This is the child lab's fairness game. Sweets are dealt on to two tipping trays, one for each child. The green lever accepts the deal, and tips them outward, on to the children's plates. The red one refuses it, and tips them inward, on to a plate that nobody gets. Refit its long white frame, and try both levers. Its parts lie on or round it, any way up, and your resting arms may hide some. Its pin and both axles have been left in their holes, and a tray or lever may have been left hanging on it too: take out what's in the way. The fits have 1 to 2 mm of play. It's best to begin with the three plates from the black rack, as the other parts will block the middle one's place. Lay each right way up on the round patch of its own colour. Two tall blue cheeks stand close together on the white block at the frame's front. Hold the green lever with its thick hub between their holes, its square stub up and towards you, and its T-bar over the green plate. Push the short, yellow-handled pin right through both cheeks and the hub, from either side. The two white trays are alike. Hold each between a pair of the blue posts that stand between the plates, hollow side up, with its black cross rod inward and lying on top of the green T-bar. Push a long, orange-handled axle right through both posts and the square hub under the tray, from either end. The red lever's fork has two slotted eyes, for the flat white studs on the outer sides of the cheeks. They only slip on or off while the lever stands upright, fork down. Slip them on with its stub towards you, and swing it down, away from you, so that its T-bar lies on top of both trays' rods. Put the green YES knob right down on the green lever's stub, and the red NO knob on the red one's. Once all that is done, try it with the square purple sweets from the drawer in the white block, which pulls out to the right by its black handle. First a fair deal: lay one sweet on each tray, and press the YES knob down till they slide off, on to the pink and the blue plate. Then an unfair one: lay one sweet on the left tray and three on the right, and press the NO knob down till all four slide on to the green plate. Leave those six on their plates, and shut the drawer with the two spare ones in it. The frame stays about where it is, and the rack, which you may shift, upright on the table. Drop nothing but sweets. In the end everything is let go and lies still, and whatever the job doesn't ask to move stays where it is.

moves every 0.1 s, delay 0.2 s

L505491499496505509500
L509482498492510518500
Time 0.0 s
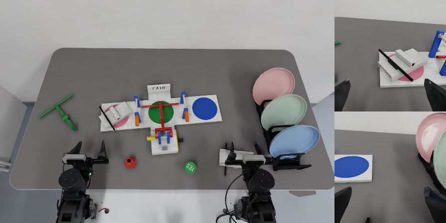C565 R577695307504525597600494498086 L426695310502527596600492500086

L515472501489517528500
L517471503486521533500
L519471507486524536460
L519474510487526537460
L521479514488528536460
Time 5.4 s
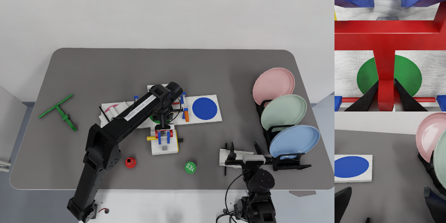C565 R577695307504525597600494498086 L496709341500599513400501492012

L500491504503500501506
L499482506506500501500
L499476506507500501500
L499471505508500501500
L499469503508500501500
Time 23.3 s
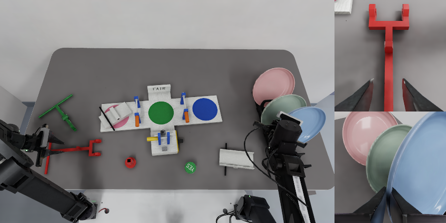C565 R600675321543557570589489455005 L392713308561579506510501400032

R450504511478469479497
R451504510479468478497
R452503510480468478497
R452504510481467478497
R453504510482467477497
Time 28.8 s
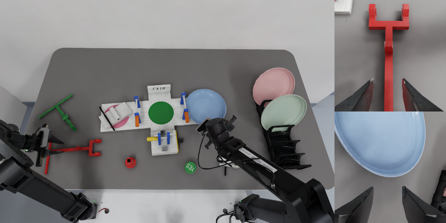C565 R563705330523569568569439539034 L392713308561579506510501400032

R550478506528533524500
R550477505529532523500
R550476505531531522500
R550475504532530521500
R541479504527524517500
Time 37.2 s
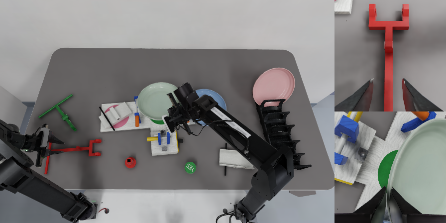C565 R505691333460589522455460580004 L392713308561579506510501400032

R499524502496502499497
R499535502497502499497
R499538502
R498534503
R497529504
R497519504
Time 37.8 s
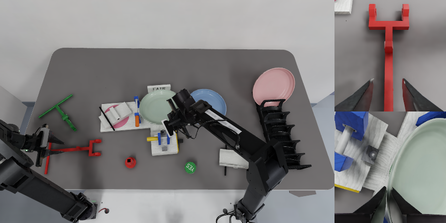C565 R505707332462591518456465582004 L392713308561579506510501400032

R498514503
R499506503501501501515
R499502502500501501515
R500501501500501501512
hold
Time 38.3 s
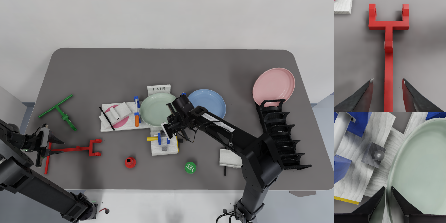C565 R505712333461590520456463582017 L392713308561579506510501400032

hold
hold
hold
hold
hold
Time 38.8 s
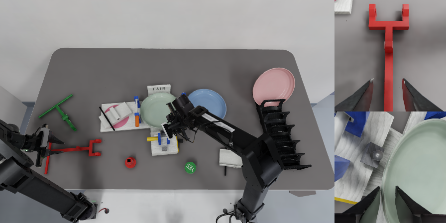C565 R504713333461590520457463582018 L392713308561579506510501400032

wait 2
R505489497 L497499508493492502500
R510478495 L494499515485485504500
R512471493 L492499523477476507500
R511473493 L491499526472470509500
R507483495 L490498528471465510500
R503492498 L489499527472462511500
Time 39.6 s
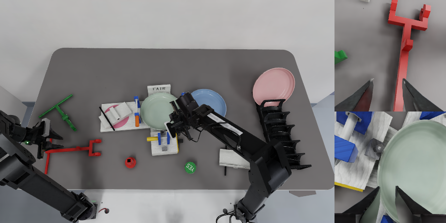C565 R508705331461590521458463583018 L389712316553585502534481408032

R500497499 L488499527474460513500
R499497499 L488499528476459514500
R499497499 L489499529479459514500
R499497500 L488499529481458514500
R499497500 L488499529484457515500
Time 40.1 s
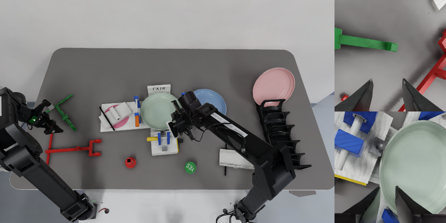C565 R509703331461590520458463583018 L383711330536593494582466454032

L487499529486456516500
L487499529489455516500
L487499530491455516500
L487499529494455515500
L487499529496456515500
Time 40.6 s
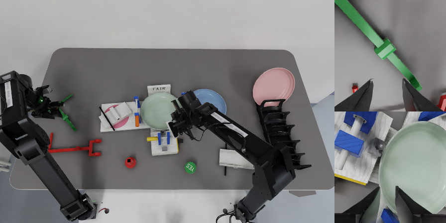C565 R509703331461590520457463583018 L378710344517598493596485522032

L488500524498463512500
L490501518499471510500
L493501509500483506500
L495501505500492504500
L496501503500498503500
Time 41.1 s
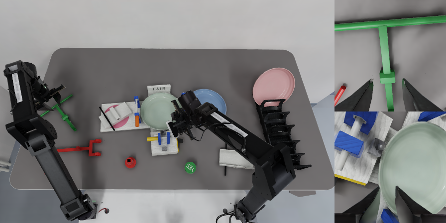C565 R509703331461590520457463582018 L375709353506600495575499566032

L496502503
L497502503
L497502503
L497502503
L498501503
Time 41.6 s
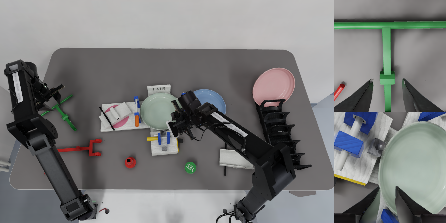C565 R509703331461590520457463582018 L375709353504600494574501567032

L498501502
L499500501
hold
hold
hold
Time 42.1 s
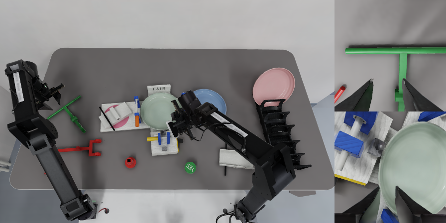C565 R509703331461590520457463582018 L374710354503600494574501567032

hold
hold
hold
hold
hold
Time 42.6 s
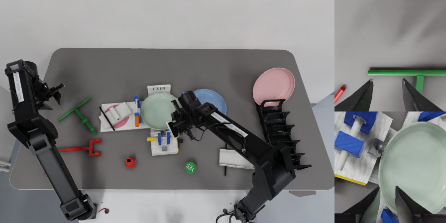C565 R509703331461590520457463582018 L374710354503600495574501567032

L514500497
L528500495
L546497496
L555495497504499501500
L547496497503498501500
L534496499503498501500
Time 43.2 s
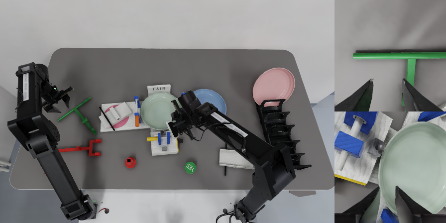C565 R509703331461590520457463582018 L390711350503600492575503567032

L515497501503498500500
L504497501
L500497502
L500496501
L500496501
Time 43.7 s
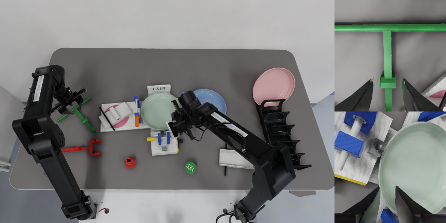C565 R509703331461590520457463582018 L398711349503600494574502567032

L500497501
hold
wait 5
L501512499499500502500
L501524498499500503500
L501529498499501504500
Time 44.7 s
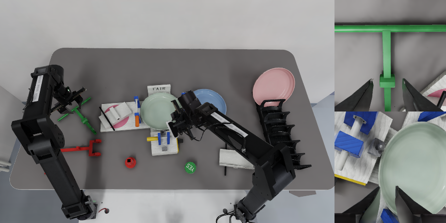C565 R509703331461590520457463582018 L398711349503600495573501568032

L500528500500501503500
L499524501
L499523501
L499515500499500501468
L499508500499500501468
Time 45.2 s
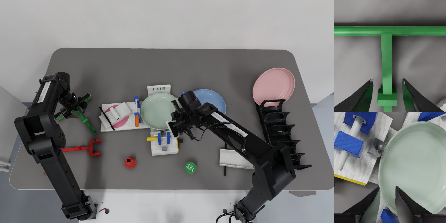C565 R509703331461590520457463582018 L399722348500600495574503568032

L499504500499500501482
L500503499499500501490
L500503499499500501490
L500503499499500501490
L500492499
L500481499
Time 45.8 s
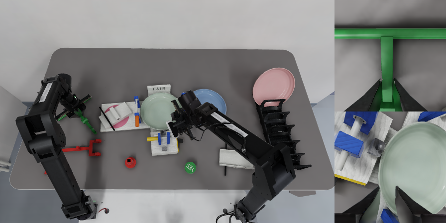C565 R509703331461590520457463582018 L399723348500600494573504568011

L500474498
L501472497
L501481497
L501491497
L501497497
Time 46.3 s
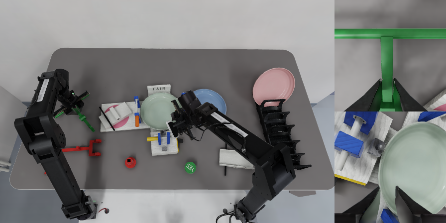C565 R509703331461590520457463582018 L398715349499600494573504568011

L500497498
L500497499
L500497499
L500497499
hold
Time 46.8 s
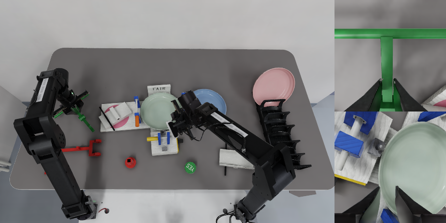C565 R509703331461590520457463582018 L399715348499600494573505568011

hold
hold
hold
R500488499 L512496495502500500490
R499476499 L525493490503500499490
R496456497500503500518 L544485486506499499490
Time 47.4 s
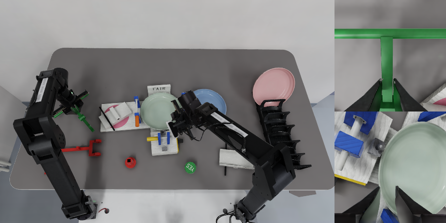C565 R509702331461590520457463582018 L399714347499600494573505568011

R494447494499506500518 L556482484508498498490
R478456485497520502511 L564479481509498498490
R464472479496532505500 L565479481510497498490
R452490475495539510500 L562480481509496498490
R452496480496543514500 L558481482508496497490
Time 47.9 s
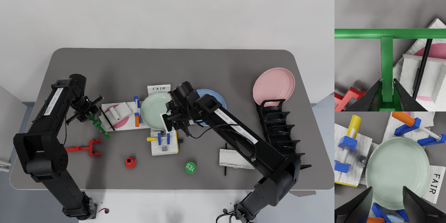C565 R499681326461588527473462588036 L425705336501600503573497568011

R451500484497544519500 L543486487507496498490
R452502484497542522500 L530489491505497499490
R453501485497540525500 L514495498503497500490
R453500485496538527500 L505498501
R461513489496532525500 L499500502
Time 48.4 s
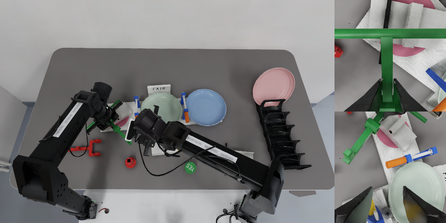C565 R474679314459579546536468588036 L444699329503599511571490570011

R468526493496527523500 L499500502
R483529501498518515500 L500499502
R492527504500510508500 L500499502
R498513506502505503500
R500505505502503501500
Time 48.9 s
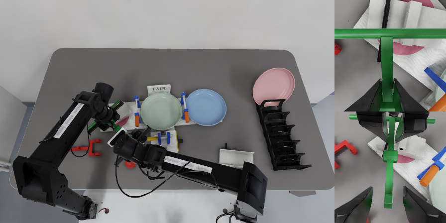C565 R461689309456571555569487572036 L444699329503599512570490570011

R501502505502503500500
R501502504502503500500
R501502504502503500500
R501502504
R501502503
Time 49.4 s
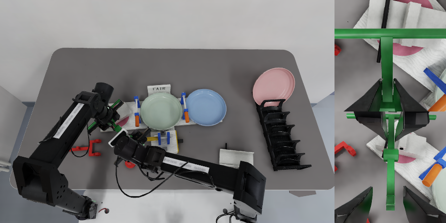C565 R461690310456570556570487570036 L444699329503599512570489570011

R501502502
R501502501
hold
hold
hold
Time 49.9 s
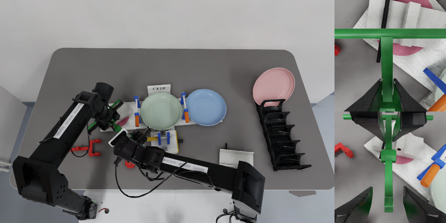C565 R461691311457569558571486569036 L444699329503599512570489570011

hold
R496509506
R491517512
R489520515499499499500
R488514514
R487507513
R488507512
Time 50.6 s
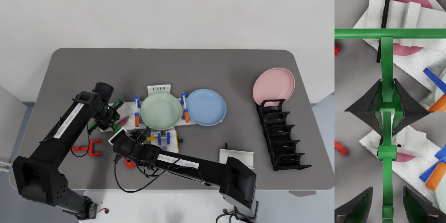C565 R459699315459571557571486569036 L444699329503599512570489570011

R492503507501499501464
R495499503501499501464
R496495501501499501478
R497495501501499501489
R497496501501499501489
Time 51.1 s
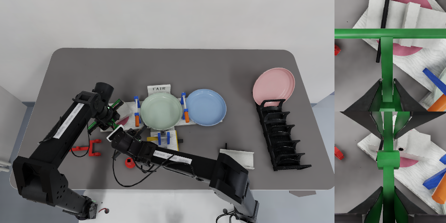C565 R457702318458571557571486569012 L444699330503599513570489571011

R497496501501499501489
R497496501
R497496501
R497496501
R498497501
R498497500
R498497500
R498497500
R498497500
R498497500
R499497500
R499498500
R499498500
R499498500
R499498500
R499498500
R499498500
R499498501
R499498501 L500501500500500500522
R499498501 L500501500500500500522
L500500501500500500517
R507509498498502496490 L498498503
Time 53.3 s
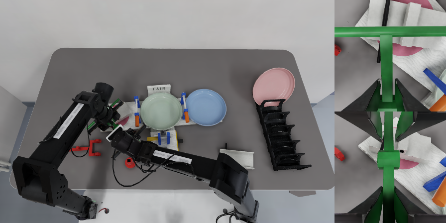C565 R454699319455567558570487570012 L444699329503599512570489570030

R508512497497502495490 L498498502
R506510498498501497490 L498499501
R503507500 L498499501
R502505500 L498486499
R502504500 L498473497
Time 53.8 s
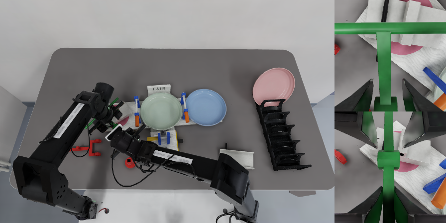C565 R455700318456569558570486570012 L444699329503599512570489570032

R502503501 L498467495
R501502501 L498469493
L498482494
L499493496
L499499498
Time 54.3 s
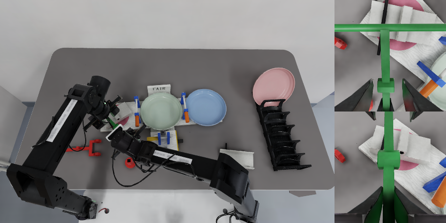C565 R456701318457570557570486570012 L444687328503599513570489570032

hold
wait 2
R507493502499509497490
R514487503498518495490
R528478502499529495490 L505502498501510496500
R539475499499535495490 L509505496502519492500
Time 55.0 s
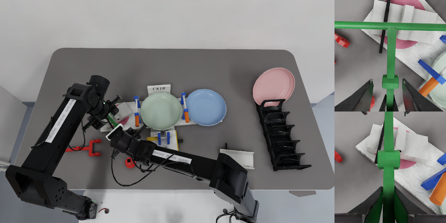C565 R458699319465571561576485563012 L443687328503599512570489571032

R554481490497531499490 L516508494505529487500
R563487481495525504490 L520508494508536484500
R565489475494520508490 L523508495511540483500
R561487475495519509490 L523508496514540482500
R554490478495516508490 L523507496517539482500
